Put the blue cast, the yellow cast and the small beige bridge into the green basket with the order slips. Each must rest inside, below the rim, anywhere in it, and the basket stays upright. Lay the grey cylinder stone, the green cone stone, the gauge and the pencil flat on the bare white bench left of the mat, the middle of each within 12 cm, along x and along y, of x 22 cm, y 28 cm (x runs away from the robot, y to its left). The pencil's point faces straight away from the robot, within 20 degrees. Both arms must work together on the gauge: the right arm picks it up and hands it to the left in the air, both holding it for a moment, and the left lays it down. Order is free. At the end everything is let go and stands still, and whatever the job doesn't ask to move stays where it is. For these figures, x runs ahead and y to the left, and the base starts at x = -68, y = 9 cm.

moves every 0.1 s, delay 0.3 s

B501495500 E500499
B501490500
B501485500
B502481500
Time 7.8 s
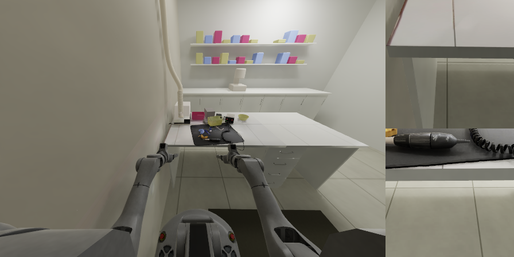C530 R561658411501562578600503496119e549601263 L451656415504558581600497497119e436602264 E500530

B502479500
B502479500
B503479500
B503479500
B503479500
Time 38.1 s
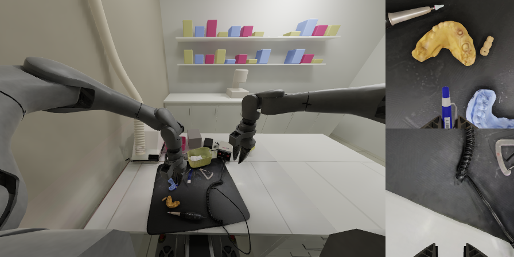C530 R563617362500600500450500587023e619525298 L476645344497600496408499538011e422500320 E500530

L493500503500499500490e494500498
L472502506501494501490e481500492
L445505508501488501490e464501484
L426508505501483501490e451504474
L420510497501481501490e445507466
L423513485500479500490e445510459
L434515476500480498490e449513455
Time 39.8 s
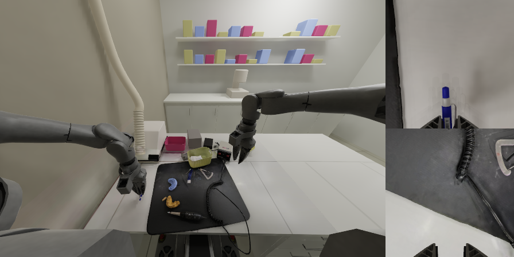C530 R563617362500600500450500587023e619525298 L426654335499600496400499492011e387508293 E500530

L500501498
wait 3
L501510499
L502520499
L500516502
L499509502
L499503504501500500514
L499501504501500500513
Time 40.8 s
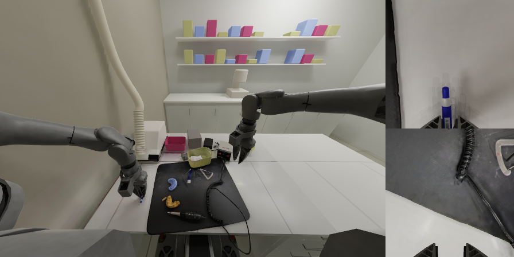C530 R563617362500600500450500587023e619525298 L426659334500600495400499492011e388509295 E500530

L499500504501500500511
L499500504
L498500503
L499500502
Le502497502
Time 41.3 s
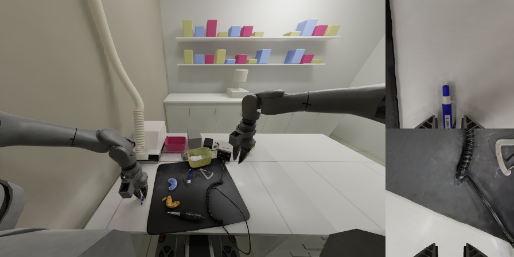C530 R563617362500600500450500587023e619525298 L427660334500600495400500492021e389510296 E500530

L500494501e501493500
L500487502
L502474500
L502464495
L503474497499477499500
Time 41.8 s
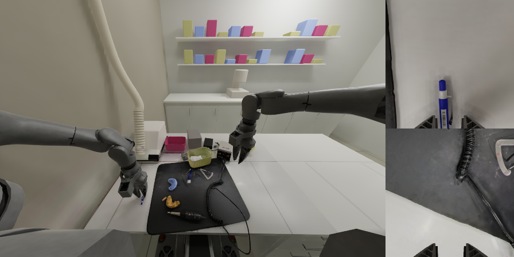C530 R563617362500600500450500587023e619525298 L426658336499600497400499492021e388508294 E500530

L503490498500454499500
L501500499500445499500e491504484
L502501497500444499500e495501490
L500497503501445500500
L500499497500443500500
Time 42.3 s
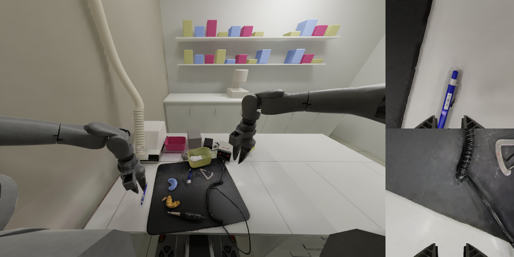C530 R563617362500600500450500587023e619525298 L427650333502600495417499444021e384507287 E500530

L500501494499465500500e502500504
L499503492498486501500e503497505
L500501496
L502501497
L502502495
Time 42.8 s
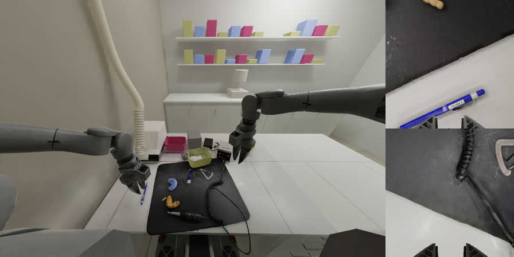C530 R563617362500600500450500587023e619525298 L428649335504600499471500404021e383508285 E500530

L502501495
L502501496
L502501497
L501501498
hold
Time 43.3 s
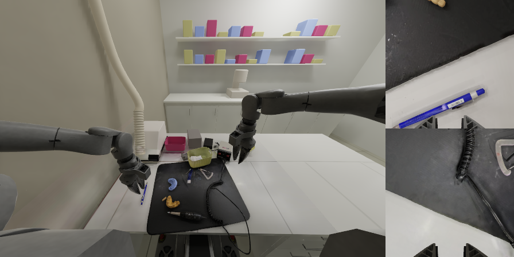C530 R563617362500600500450500587023e619525298 L428649335504600499472500404021e383508286 E500530

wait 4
L506498500500503500500e501500503
L522493500500509502500e507499515
L544488500500516503500e516499530
L563490490499521502500e524503540
L574494479499522500500e527510542
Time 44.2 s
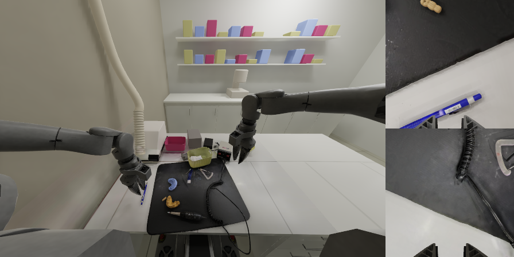C530 R563617362500600500450500587023e619525298 L432647335503600498468500405021e386508290 E500530

L570495473499520499500e525514536
L548498476498513499500e518513524
L521501488499506500500e508507511
L504502498
L500500504
